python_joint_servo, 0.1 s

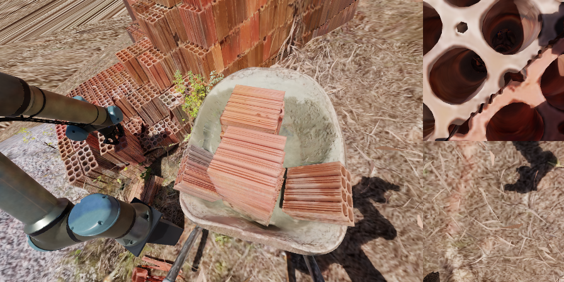R joints 45 -126 110 -96 -70 -40, 383 -558 806, 49 2 -87, -1 100 1, 88. L joints 129 -68 123 -148 -89 120, 293 916 361, 2 4 -100, 98 18 3, 33. Camera 119 46 1041, 41 42 -81, 45 -87 -22
right.servo_j([0.794, -2.201, 1.925, -1.675, -1.215, -0.707])
right.gripper.move(0.088)
left.servo_j([2.255, -1.184, 2.151, -2.584, -1.556, 2.086])
left.gripper.move(0.033)

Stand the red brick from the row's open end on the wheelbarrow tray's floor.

left.servo_j([2.256, -1.195, 2.151, -2.579, -1.557, 2.087])
left.gripper.move(0.022)
